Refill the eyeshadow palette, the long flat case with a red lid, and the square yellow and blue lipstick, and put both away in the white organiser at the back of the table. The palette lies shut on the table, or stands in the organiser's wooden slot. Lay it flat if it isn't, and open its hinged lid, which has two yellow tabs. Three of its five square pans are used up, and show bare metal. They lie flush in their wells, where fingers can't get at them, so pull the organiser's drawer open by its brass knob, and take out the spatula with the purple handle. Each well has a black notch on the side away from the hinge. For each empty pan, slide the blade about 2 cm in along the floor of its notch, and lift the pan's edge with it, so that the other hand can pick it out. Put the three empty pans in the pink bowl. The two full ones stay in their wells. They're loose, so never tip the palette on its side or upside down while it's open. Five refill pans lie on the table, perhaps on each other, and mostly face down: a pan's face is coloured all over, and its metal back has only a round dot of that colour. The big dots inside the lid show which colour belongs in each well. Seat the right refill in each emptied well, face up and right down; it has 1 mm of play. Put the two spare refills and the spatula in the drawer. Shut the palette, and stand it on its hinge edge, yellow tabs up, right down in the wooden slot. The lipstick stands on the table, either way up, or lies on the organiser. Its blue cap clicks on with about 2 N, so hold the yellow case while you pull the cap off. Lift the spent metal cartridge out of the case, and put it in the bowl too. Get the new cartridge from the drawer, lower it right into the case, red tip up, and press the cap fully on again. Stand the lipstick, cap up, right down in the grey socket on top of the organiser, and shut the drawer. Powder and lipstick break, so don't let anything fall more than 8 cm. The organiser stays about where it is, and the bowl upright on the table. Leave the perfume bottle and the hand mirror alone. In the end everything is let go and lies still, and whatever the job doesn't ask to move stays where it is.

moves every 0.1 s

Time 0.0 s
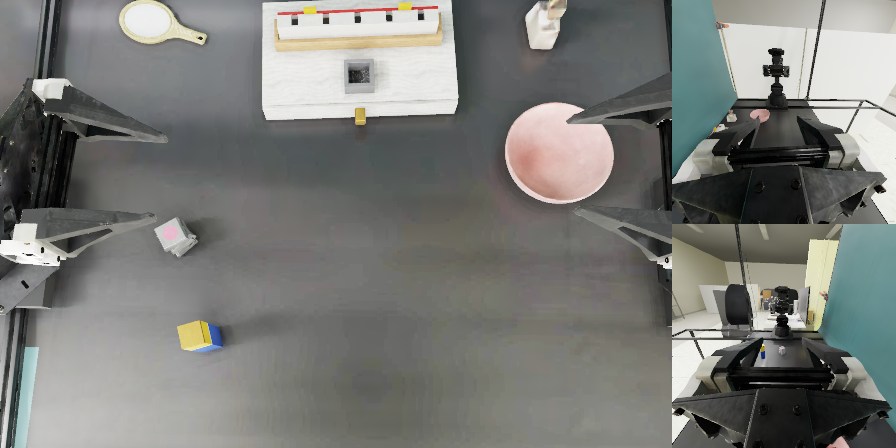C577 R546619286401487505505499600065 L461627288600503495495496400066

R494508505495501494474
R487516510491503487474
R482520515488504483485
R481517516486505484500
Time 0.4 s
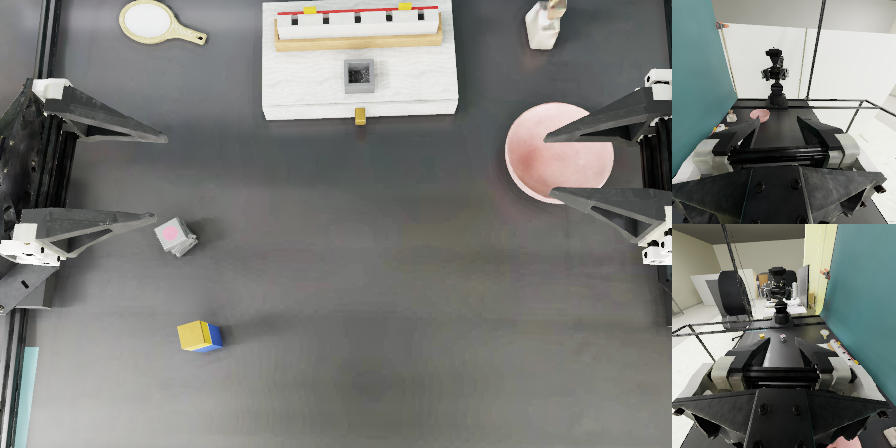C577 R542627289400504508508510599040 L461627288600503495495496400066

R482515516487506484500
R482515515488506484500
R482515515487506485500
R481515515487507485500
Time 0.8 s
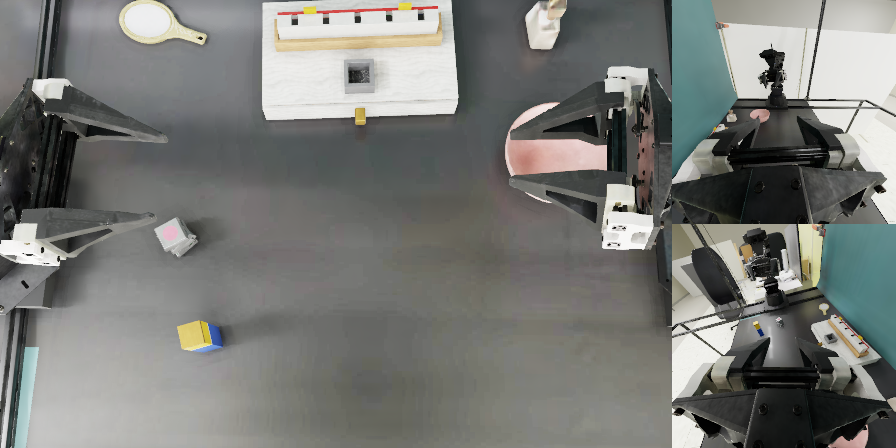C577 R536635294404527513519522596040 L461627288600503495495496400066

R482513515486508485500
R482512515486508485500
R482513515487509486500
R482513515487510486500
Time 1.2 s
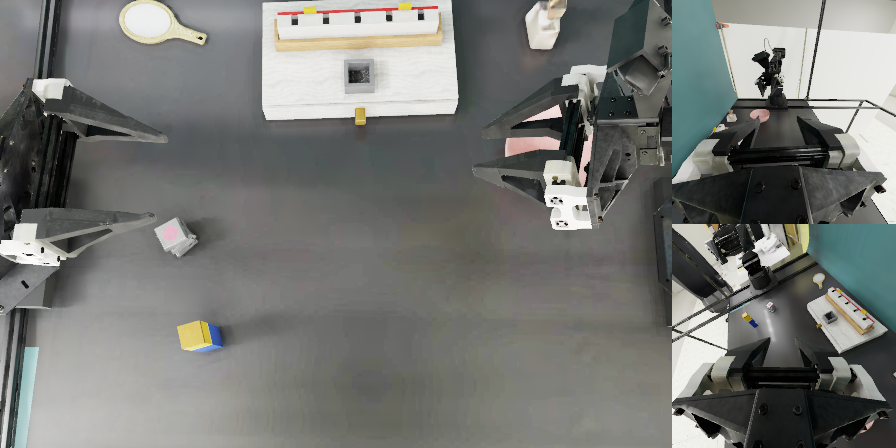C577 R531643298414548516534533588040 L461627288600503495495496400066

R482512515489511486500
R482512516490511486500
R482513516492512486500
R482512516492513487500
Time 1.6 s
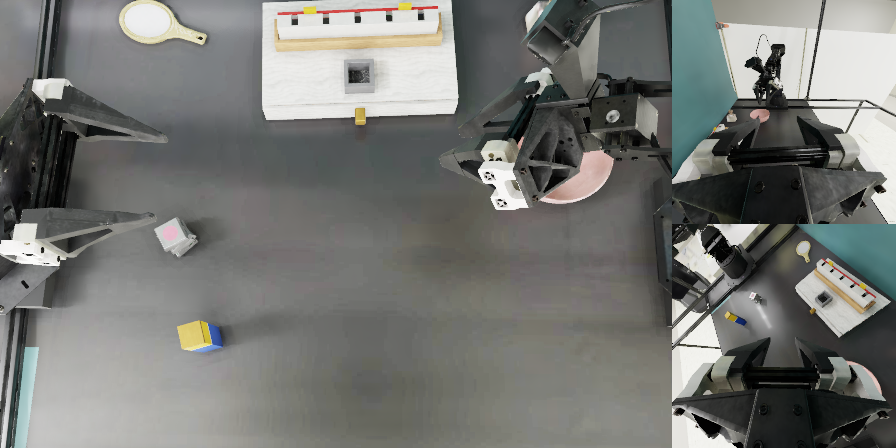C577 R526651303428567519554536577040 L461627288600503495495496400066

R481512516492513487500
R481511516493513487500
R481512516494514487500
R481512516494516488500
